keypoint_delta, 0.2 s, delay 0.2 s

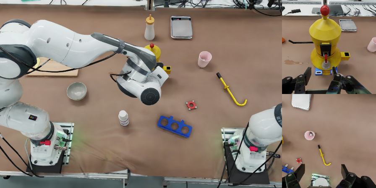R 533 703 776, 1 100 -10, 99 1 17, 84. L 38 944 568, 2 71 71, 100 0 -3, 51. Camera 1158, -1 90 44, 100 1 0

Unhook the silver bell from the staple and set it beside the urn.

L515525526488501502497500498
